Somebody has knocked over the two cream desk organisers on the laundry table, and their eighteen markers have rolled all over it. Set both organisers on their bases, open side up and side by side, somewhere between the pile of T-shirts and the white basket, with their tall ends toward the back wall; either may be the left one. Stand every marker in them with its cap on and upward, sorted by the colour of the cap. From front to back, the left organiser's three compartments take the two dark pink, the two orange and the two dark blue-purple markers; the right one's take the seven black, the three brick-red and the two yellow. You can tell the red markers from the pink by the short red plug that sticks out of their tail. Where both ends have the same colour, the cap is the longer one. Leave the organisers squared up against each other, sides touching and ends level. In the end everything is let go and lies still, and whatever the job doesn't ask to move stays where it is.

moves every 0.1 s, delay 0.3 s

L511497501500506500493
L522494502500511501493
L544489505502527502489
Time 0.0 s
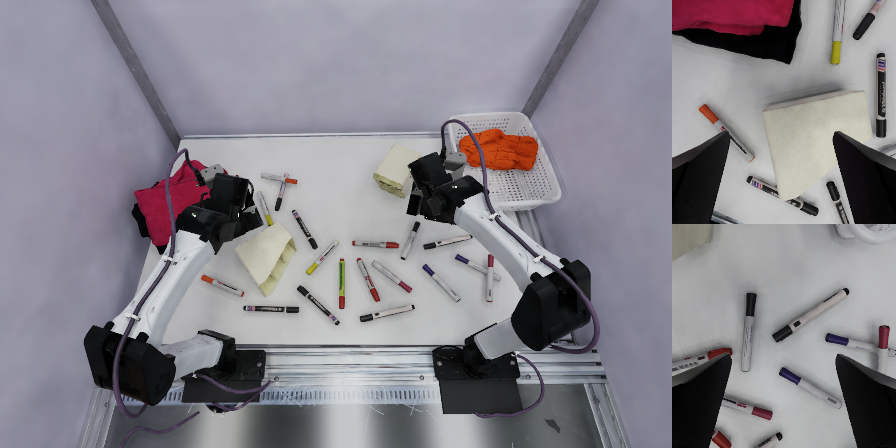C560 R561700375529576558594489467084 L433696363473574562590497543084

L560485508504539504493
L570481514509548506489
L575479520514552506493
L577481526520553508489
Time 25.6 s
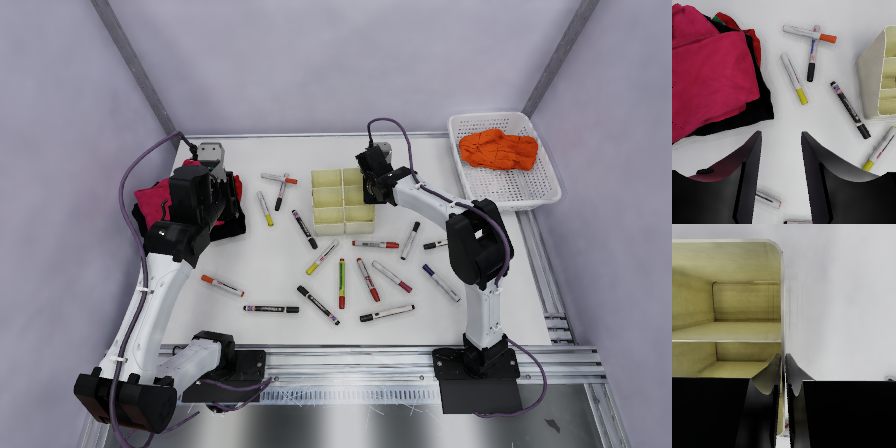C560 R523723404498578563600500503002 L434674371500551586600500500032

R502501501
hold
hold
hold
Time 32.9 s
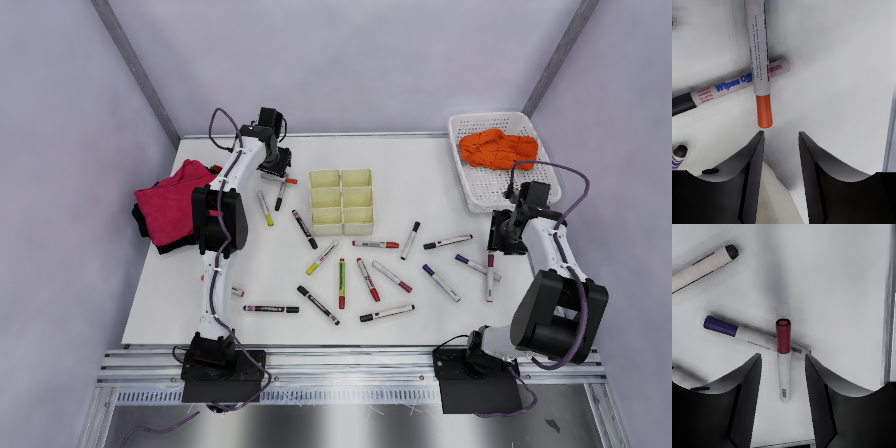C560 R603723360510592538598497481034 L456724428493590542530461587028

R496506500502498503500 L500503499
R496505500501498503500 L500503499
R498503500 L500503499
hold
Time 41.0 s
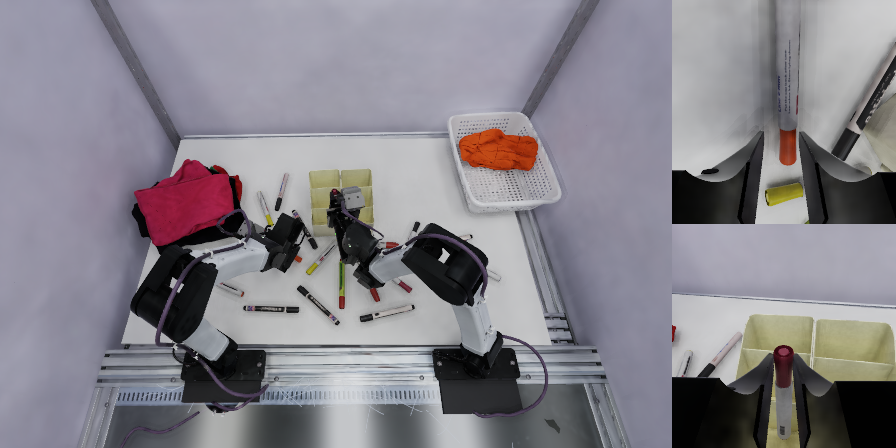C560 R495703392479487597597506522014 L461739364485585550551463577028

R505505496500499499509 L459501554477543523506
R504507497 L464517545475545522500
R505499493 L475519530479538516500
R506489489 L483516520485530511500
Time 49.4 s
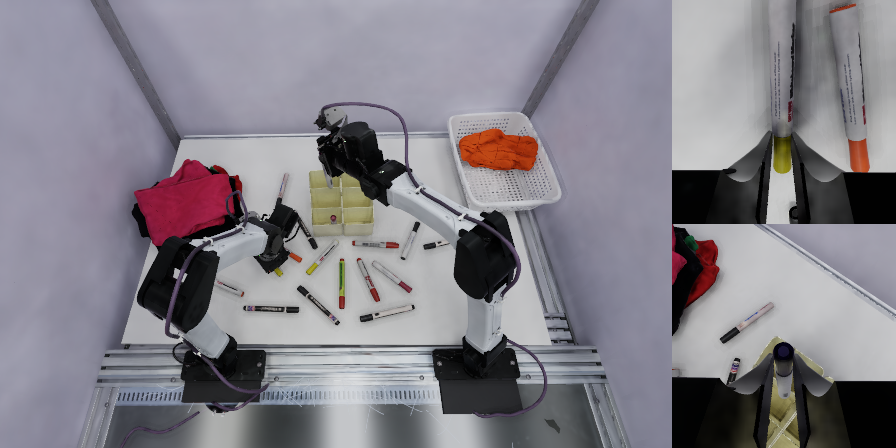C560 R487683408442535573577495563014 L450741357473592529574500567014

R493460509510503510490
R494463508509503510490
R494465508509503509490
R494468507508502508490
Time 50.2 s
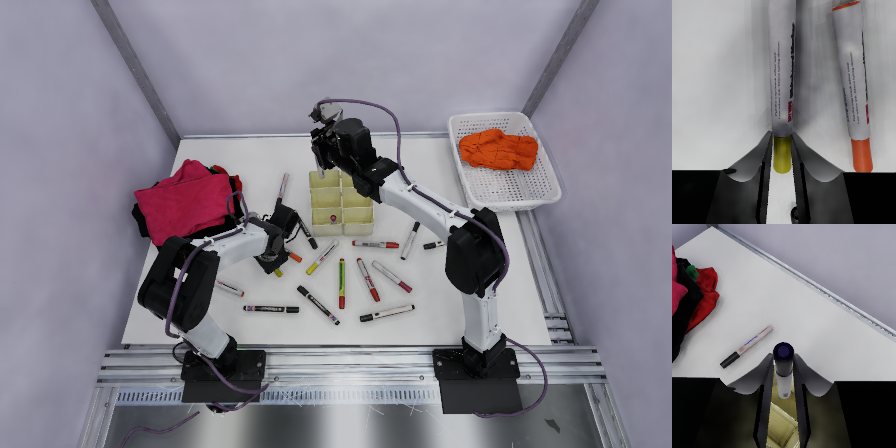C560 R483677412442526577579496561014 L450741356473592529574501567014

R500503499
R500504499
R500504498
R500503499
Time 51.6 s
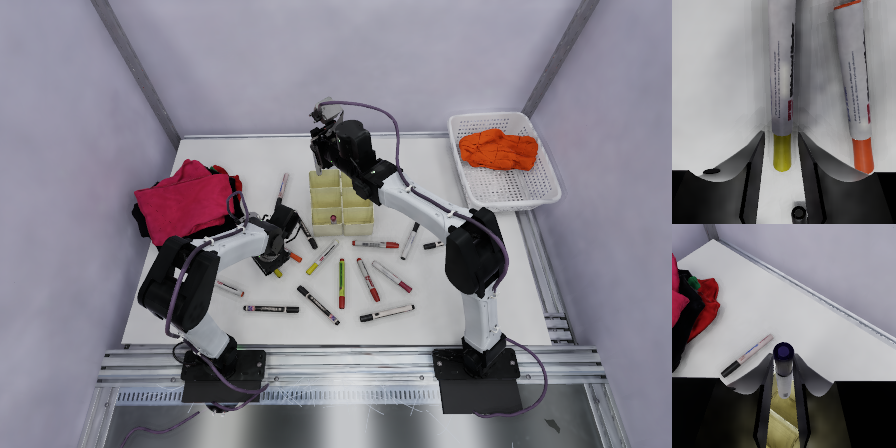C560 R483679412442524578580497560014 L450741356473592529574501567027

R497544505503499502490 L484463498499496497500
R497545505502499502490 L466452494498492494500
R497537503502499502490 L443455487495487491507
R496527503503499503490 L427464480491484489507
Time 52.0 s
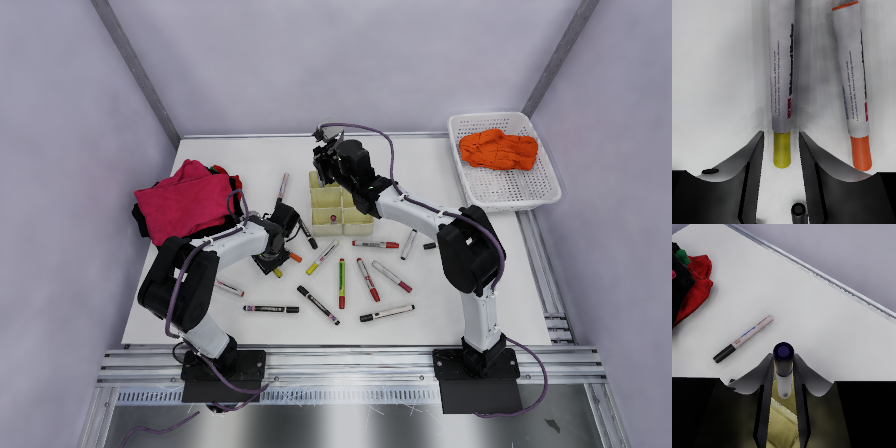C560 R483693412443526578580496560014 L450739356472592529574502567028

R497513502503499503514 L424481474487485487511
R497504502503499503511 L427491472486487485506
R498501501502499502509 L434504475488489483510
R498503500 L440513479490491482506
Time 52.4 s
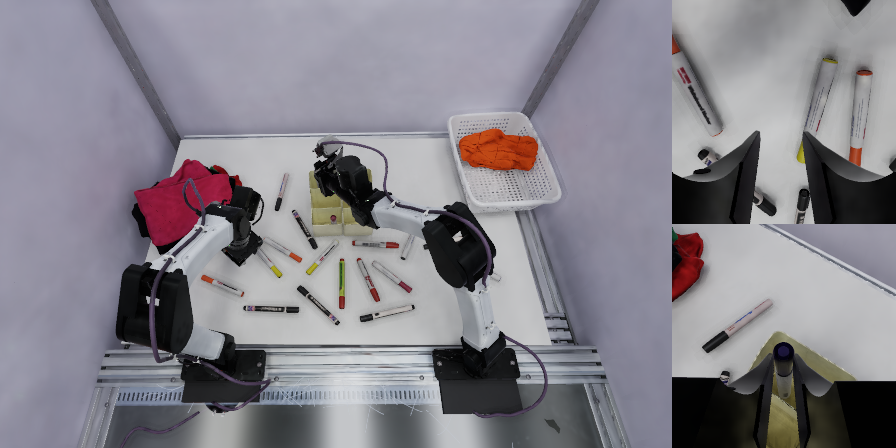C560 R483706412443526578580496560014 L432726356473594523559497581035

R502495496 L462527486492496484506
R505485492 L480534493495500487500
R507480472499489489500 L497531501500503491500
R508474453499480479500 L503528505503504494500
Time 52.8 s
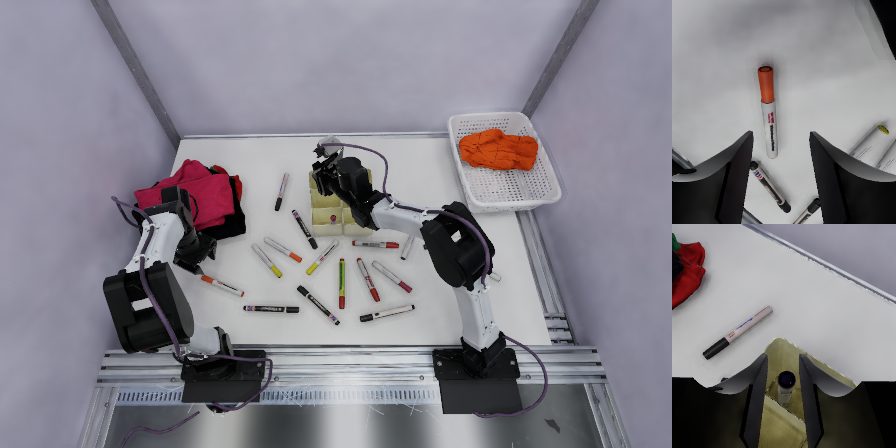C560 R483704412442523578580497560024 L407727349482598506538501592046

R505478439499469469500 L505527502503503495500
R500488433500461462500 L504526501502503496500
R495513430497456456507 L504523500502502497500
R494531430495455452507 L503520500502502497500
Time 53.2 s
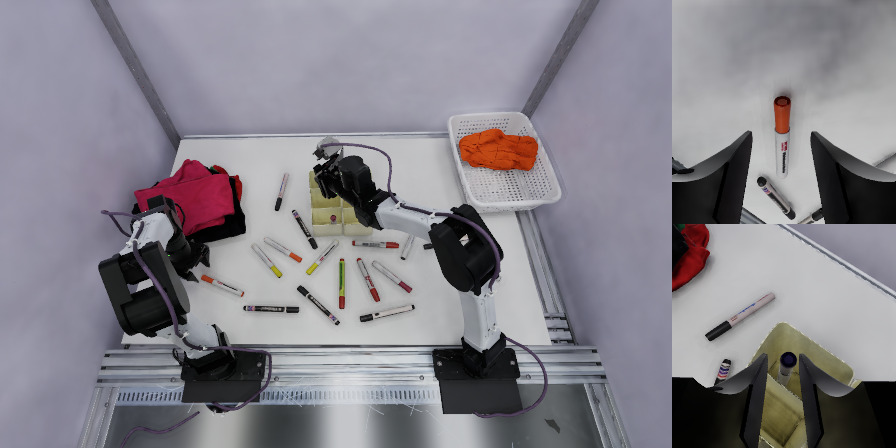C560 R485701407439530574575490566024 L403735348488599502538503592047

R496540430495454451509 L503514500502502497500
R499545432494454451500 L503510499502502497500
R501554434494454449500 L504508498501501496500
R506561435493455448500 L505507497501501496500
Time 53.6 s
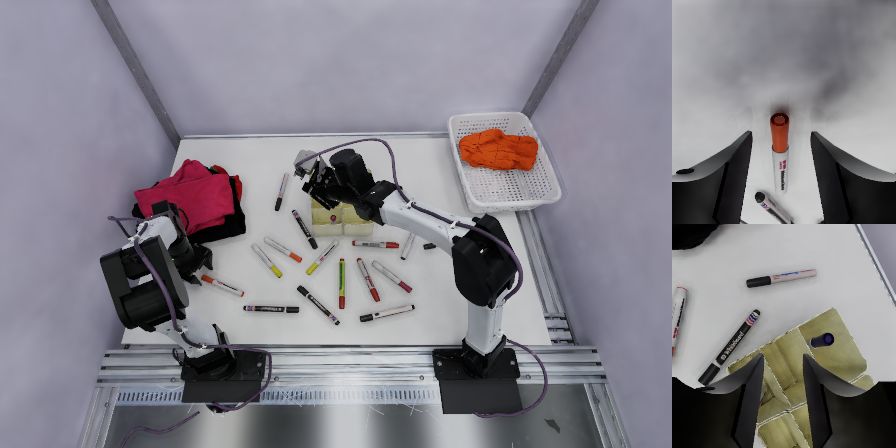C560 R481698390431552550538467587031 L403740349488599502539502592047

R510563435493455447500 L505507496500501496500
R514560437493456447500 L505507495500501496500
R517557444495459449500 L505506496500501496500
R521555449495461451500 L503504497
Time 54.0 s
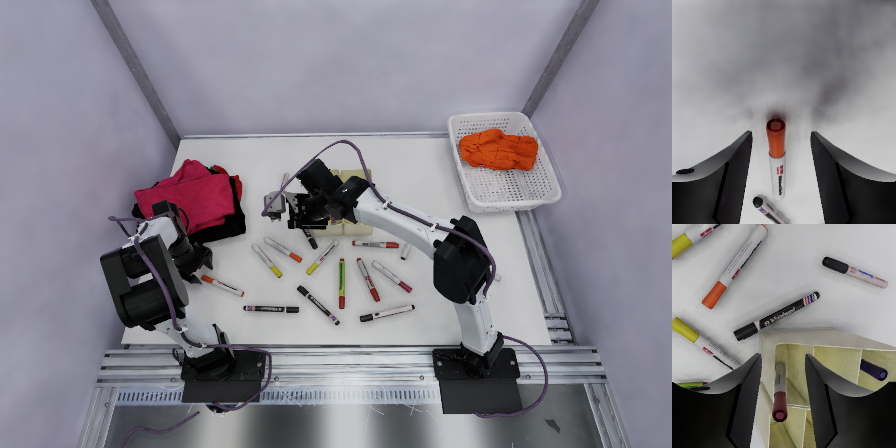C560 R475709373444580522484463592034 L403741349488599504539501592047

R527547460495469458500
R529537470496475465500
R530520482496485476500
R527506491497491484500
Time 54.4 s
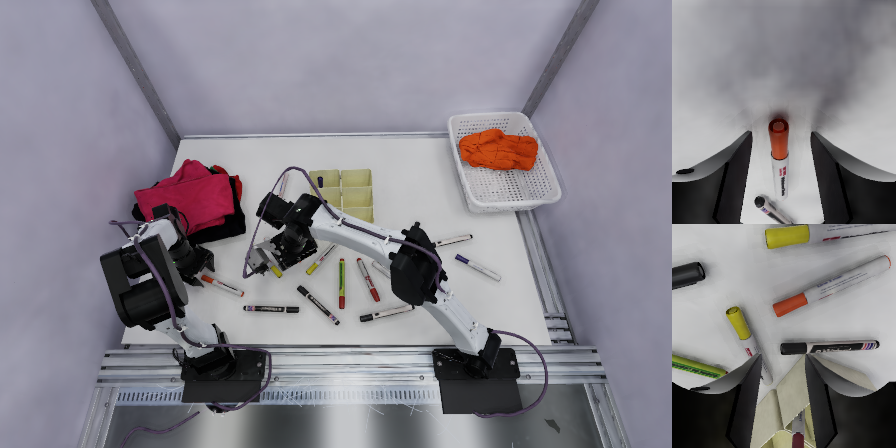C560 R470725357476597505437481576034 L404742348491600504540500592047

R522499496497496490500
R517497497497497492500
R516497497497498493500
R516498497497499493500
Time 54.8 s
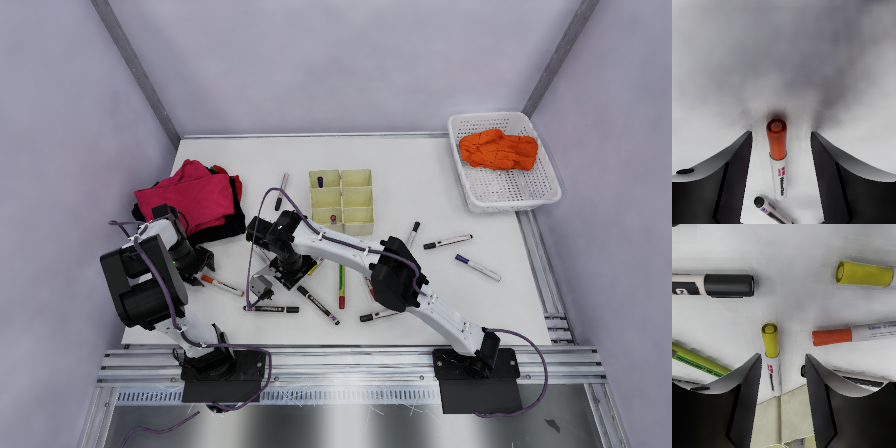C560 R473733352495600502424495565034 L404742348492600504540499592047

R515501496497499493500
R514503497497500494500
R510502498498500496500
R506503499
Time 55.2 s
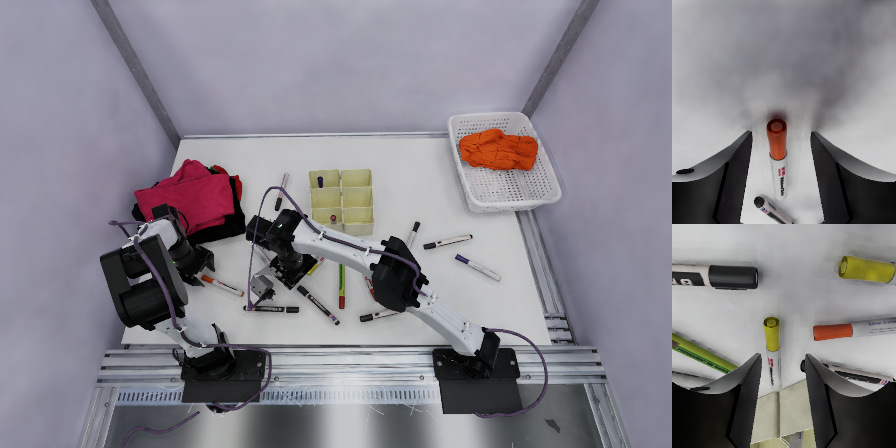C560 R474732352497600501422496563034 L404742348492600504540499592047

R502502499
R500502499
R500502499
R499502499
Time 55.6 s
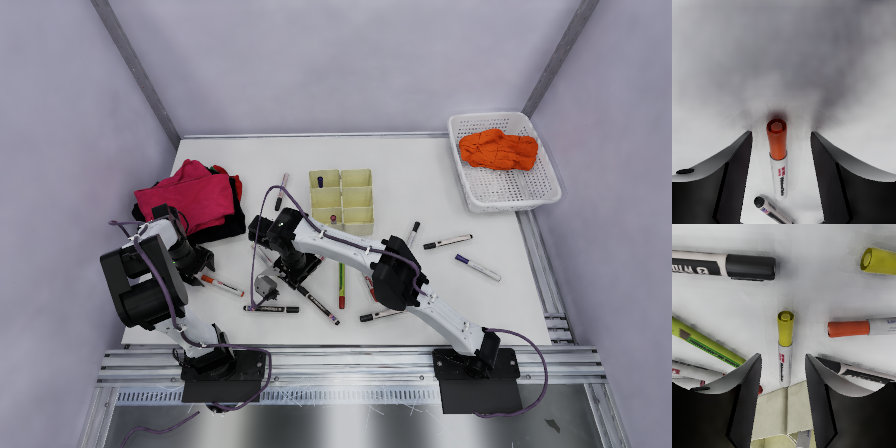C560 R477732351500600500422500563034 L404742348492600504540499592047

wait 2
R499511500
R499520501500501500500
R499526501
R496526503
R493521504502501503500
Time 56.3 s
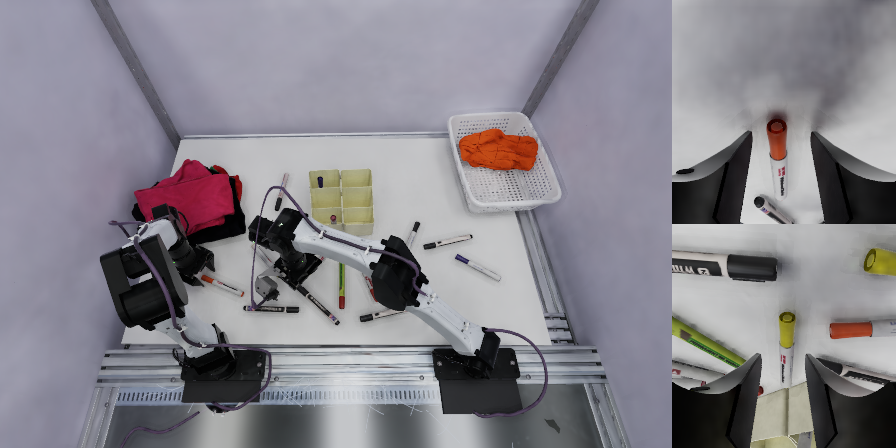C560 R477733351502600499422502563034 L404742348492600504540499592047

R492516505502501504500
R493510504502501503500
R494506504502501503500
R495503503501501503500
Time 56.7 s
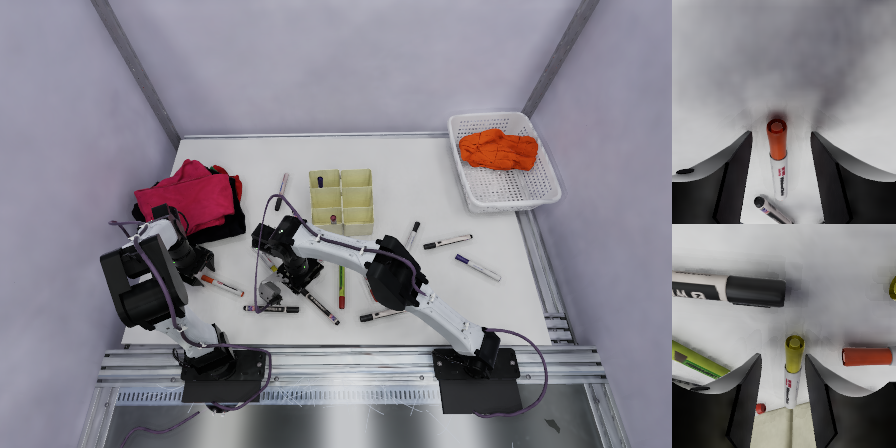C560 R478740351503600498422504563034 L404742348492600504540499592047

R496503503
R497502502
R497501502
R498501502
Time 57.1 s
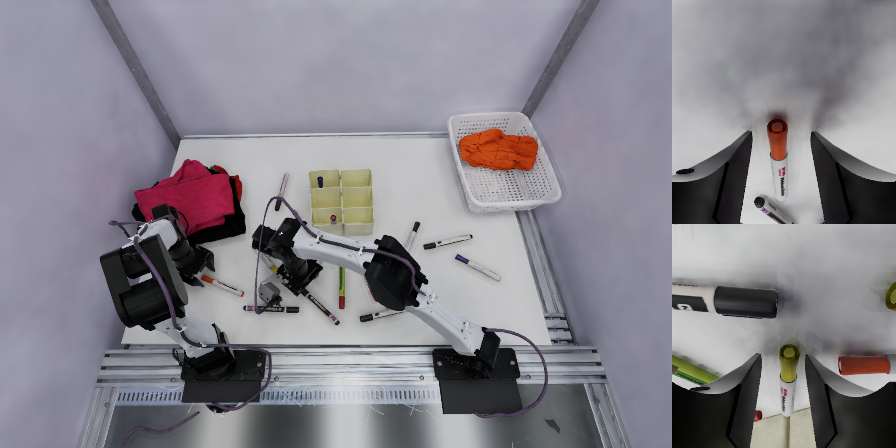C560 R477742351502600499422502563034 L404742348492600504540500592047

hold
hold
hold
hold
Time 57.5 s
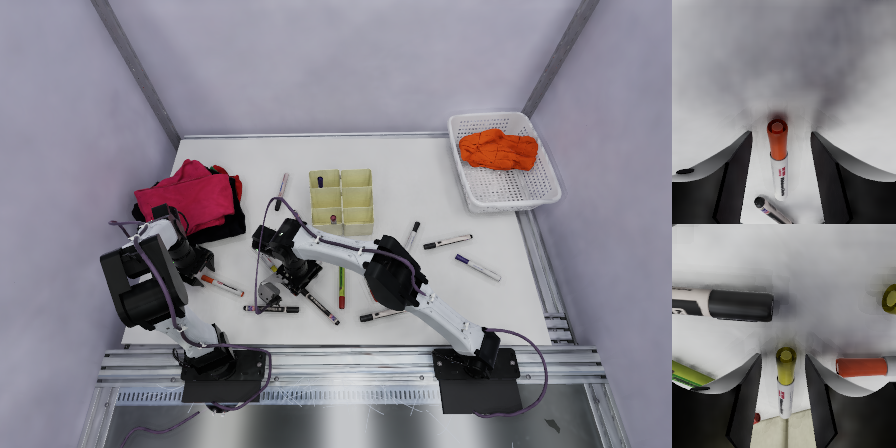C560 R477743351501600499422501563034 L404742348492600504540500592047

hold
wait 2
R500499499501500499466
R500498499501500500466
R500498499500500500479
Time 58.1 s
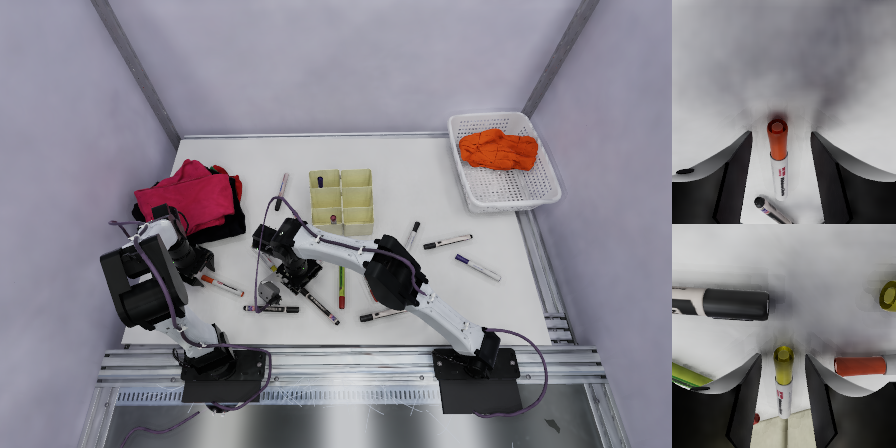C560 R477743352501600500423501564034 L404742348492600504540500592047

R500499499500500500486
R500484499500500500486
R500470499500500501486
R509447497501509512490
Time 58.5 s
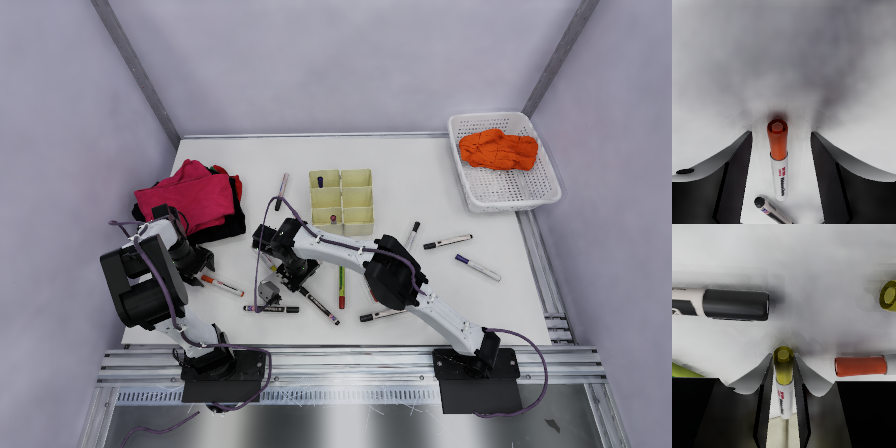C560 R477743352501600500423501564014 L404742348492600504540500592047

R518428495503518523490
R533415495504528534490
R530402503508534546490
R522407513510537553490
R519419516509538554490
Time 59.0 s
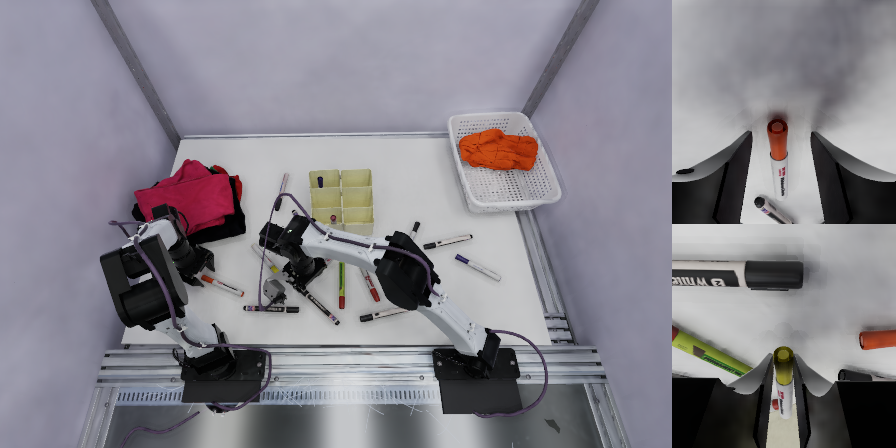C560 R485734349498600499429499570014 L404742348492600504540500592047

R513430522507537553490
R511434527506536553490
R506432536507536553490
R504429542509536553490
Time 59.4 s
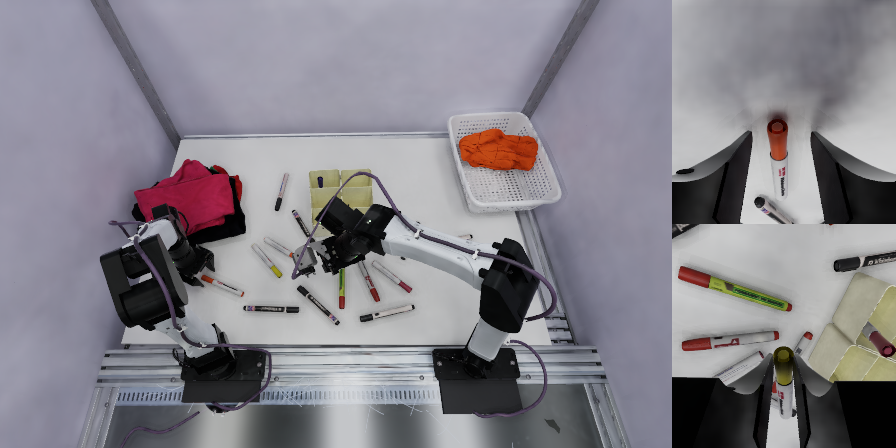C560 R501709349460590517467468589014 L404742348492600504540500592047

R499427551510535554490
R497427558511535554490
R493428571511536554490
R490427579512537553490
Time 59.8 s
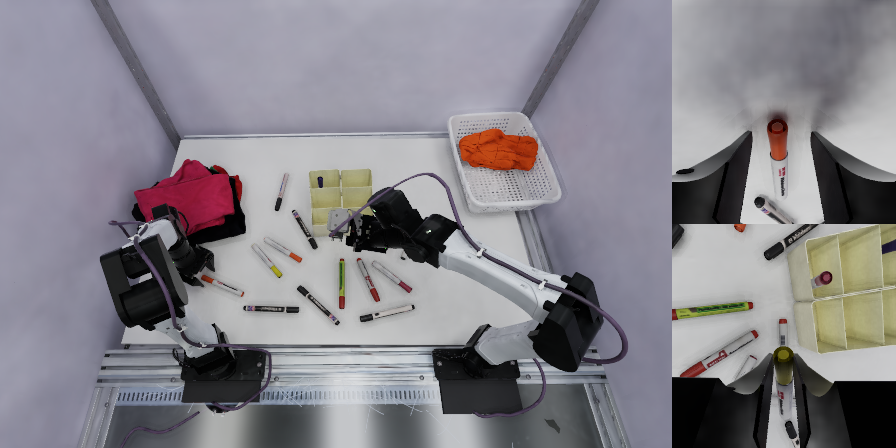C560 R510695357438566542519460590014 L404742348492600504540500592047

R485431590513535551490
R484438596513534548490
R484443597513526538490
R486442593515518529490
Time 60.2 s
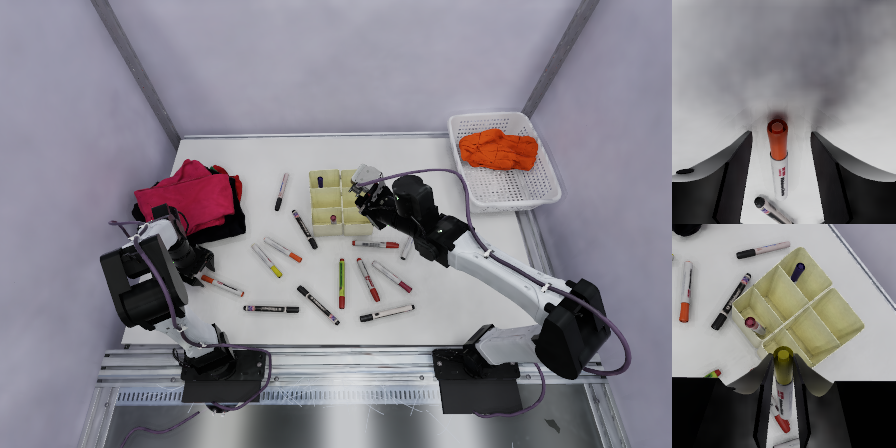C560 R510684375436536568563474573014 L404742348492600504540500592047

R493448572515510521490
R499459552514506515490
R500468527511503510490
R497469515510500508490
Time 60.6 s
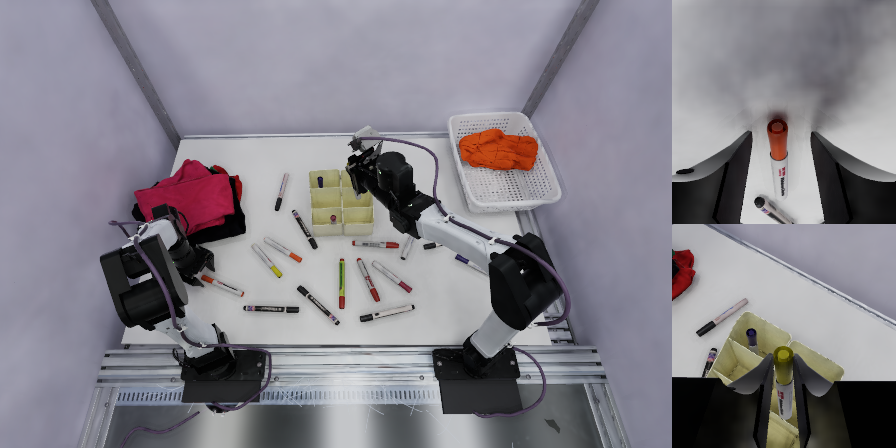C560 R505681402449519584584492554014 L404742348492600504540500592047

R495466509510499507490
R495464508511499507490
R495466508510500507490
R496467508510500507490
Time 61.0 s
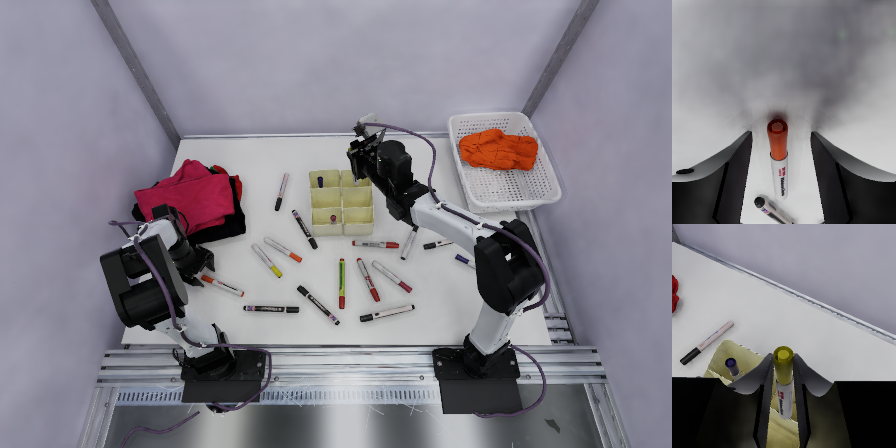C560 R506681410452516586587495550014 L404742348492600504540500592047

R496470507509500506490
R498480505506500504490
R499491503503500502490
hold
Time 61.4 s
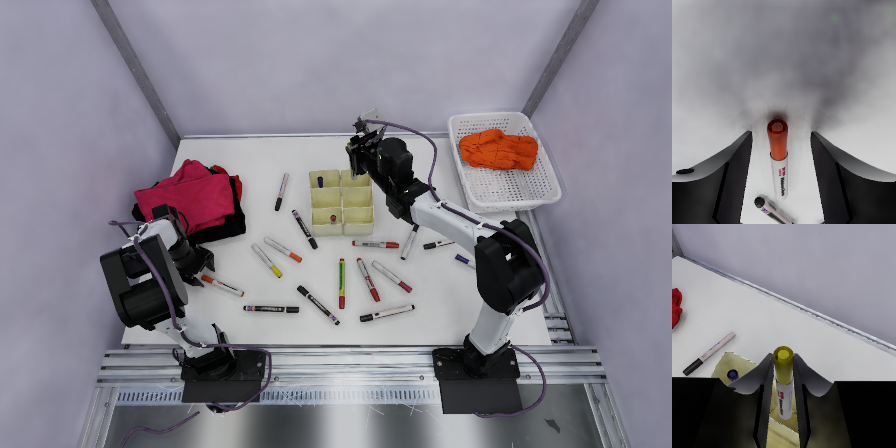C560 R505676412451510587587496549014 L404742348492600504540500592047

R500503500
R500503499
R500502499
R500502499
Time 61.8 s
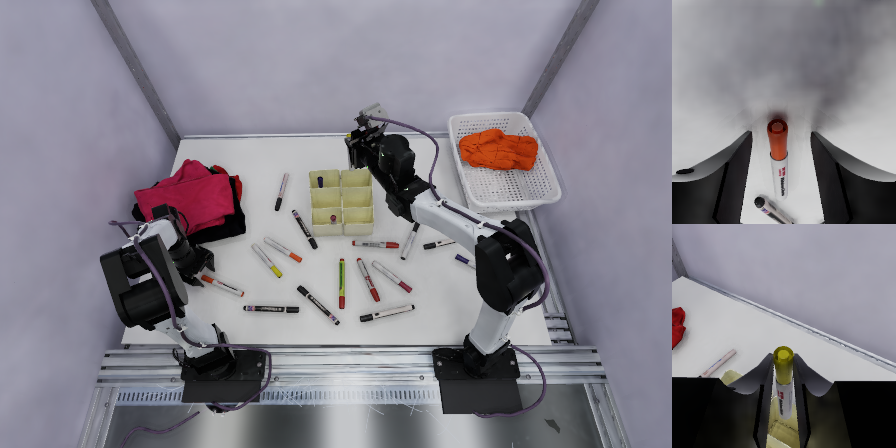C560 R505672413451504587587496549014 L404742348492600504540500592047

R500502499
R500502499
R500502499
R500502499
R500502499
R500515500 L500499500500500500460
R500527500 L500499500500500500460
R500542500 L500499500500500500466
R500555500 L500499501500500501487
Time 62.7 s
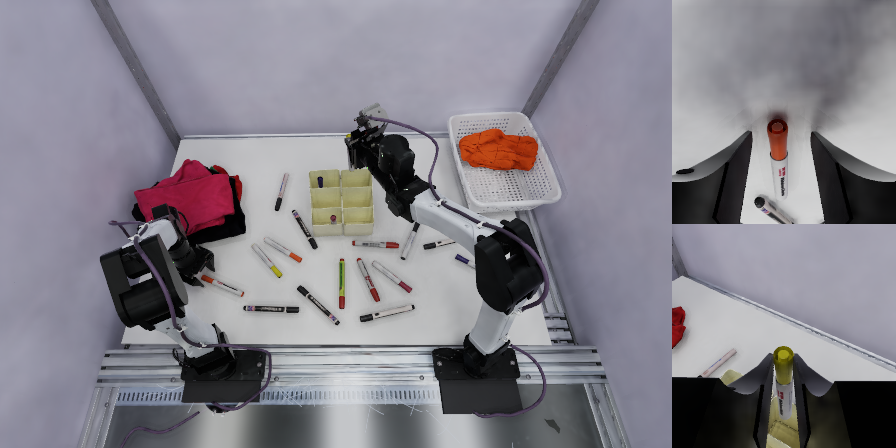C560 R505672413451504587587496549014 L404742348492600504540500592041

R500558500 L500485501501501501487
R500553500 L500471501502501501487
R500544500503500502490 L508451512515511505490
R500538501505500503490 L515434526530521510490
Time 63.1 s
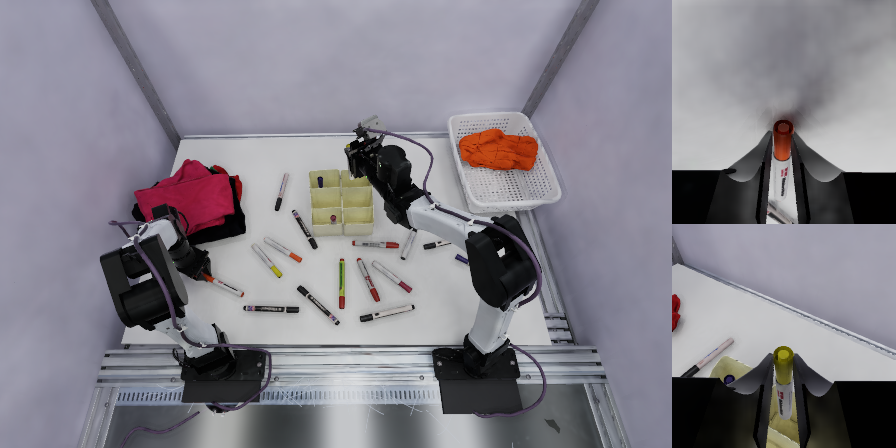C560 R505684413451507587587496549014 L404742348492600504540500592014

R501530500505500503490 L528428540541530513490
R501523499504500502490 L542432547545535514490
R502511499504500502514 L552442552544537513490
R502501499504500502511 L556444558544537513490
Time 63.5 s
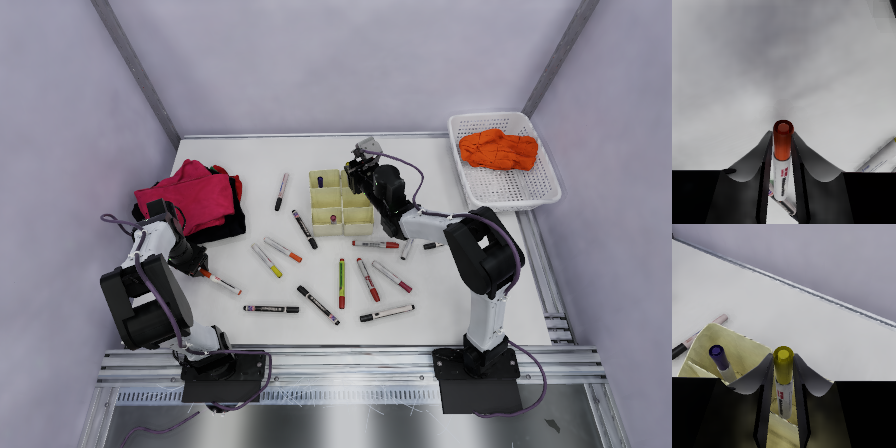C560 R504700413451509587587496549014 L406730350487597518548490587014

R502498498503500502510 L559440562547536513490
R503502498 L562434565550535513490
R505495494 L565430565551534512490
R507486490 L568425564552533512490
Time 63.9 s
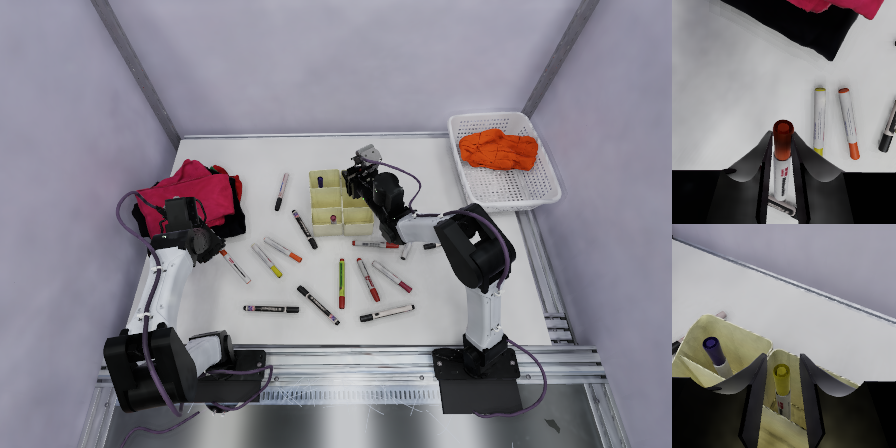C560 R504703413451505587587496549025 L421714360490581558577470556014

R515480473493499494500 L571422563553532512490
R523471457487497489500 L573421560553531511490
R529478442479496483500 L577422556552530511490
R532494434472494477500 L579420551552530510490
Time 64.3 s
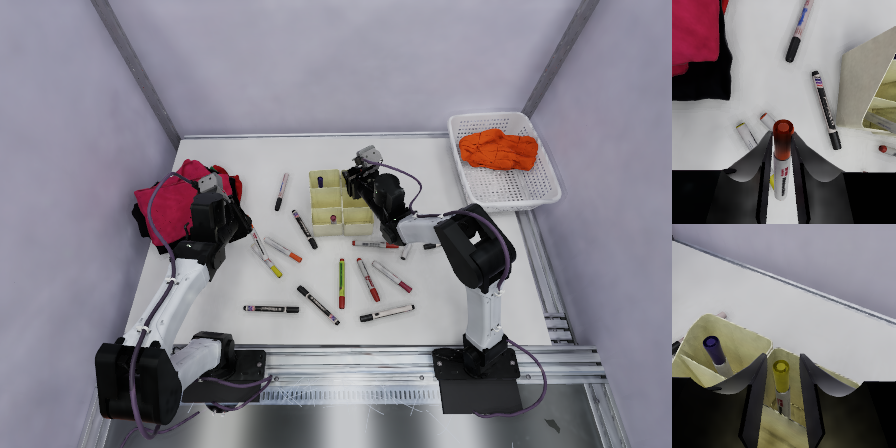C560 R505704412451506587587496549025 L441702375508552585593465513014

R534530427463493470509 L580420545549528508490
R536558421455492464509 L579416542547525505490
R537568415451491460512 L565420533539518501490
R541565409450490459506 L552432524531511498490
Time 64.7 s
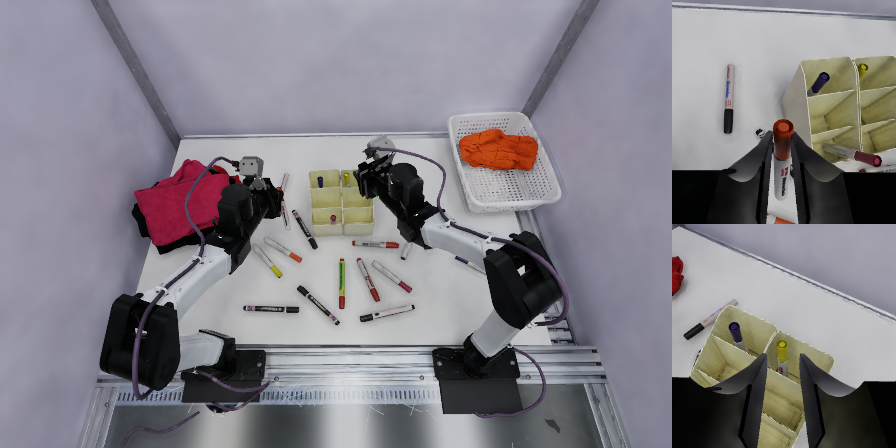C560 R512689399450520584585495552026 L462694390531525592594478474014

R542562405450489460509 L531446513522506497490
R545561404450488460506 L518455507517503496490
R545567409451489460508 L510461505514502496490
R544573413451489460500 L508463504513502496490
